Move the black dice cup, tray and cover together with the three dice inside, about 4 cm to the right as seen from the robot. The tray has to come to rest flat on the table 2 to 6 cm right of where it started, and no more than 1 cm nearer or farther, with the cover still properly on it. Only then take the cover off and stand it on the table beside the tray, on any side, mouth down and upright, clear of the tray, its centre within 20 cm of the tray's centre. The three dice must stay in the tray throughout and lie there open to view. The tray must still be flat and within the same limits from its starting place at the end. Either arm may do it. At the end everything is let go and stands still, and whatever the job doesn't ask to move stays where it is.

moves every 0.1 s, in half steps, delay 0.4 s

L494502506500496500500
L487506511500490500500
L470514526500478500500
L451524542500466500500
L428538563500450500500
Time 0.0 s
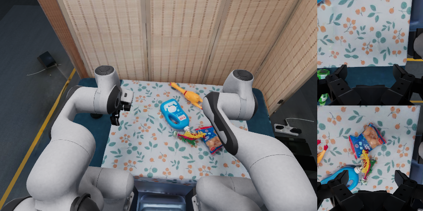C557 R574703357500600501494501400085e569621238 L452707362499600497492497400085e443621247

L411550578498438500500
L394564596496426502500
L383572608494418502500
L374582617494412502500
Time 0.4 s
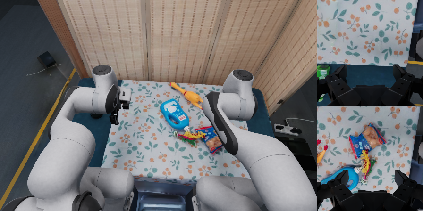C557 R574703357500600501494501400085e569621238 L448708365500600499501499400085e445620249

L368588623494408500500
L366598626494404500500
L366602626494404500500
L376608619494406500500
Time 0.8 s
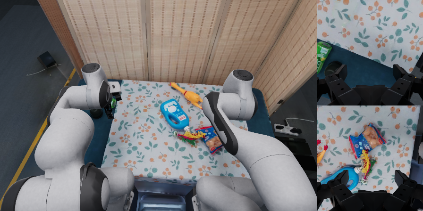C557 R574703357500600501494501400085e569621238 L434715376501600501537501407085e447615263

L384612614496408500500
L401614601496414500500
L416614588498420498500
L439608568500432498500
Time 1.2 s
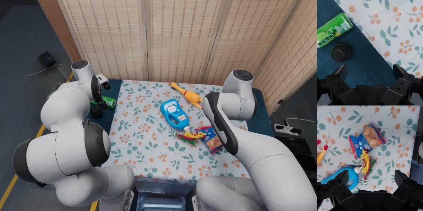C557 R574703357500600501494501400085e569621238 L416727392500600501576501435085e444613288

L455600551500442498500
L474578532500456498500
L485556521500468498500
L493532515502480498500
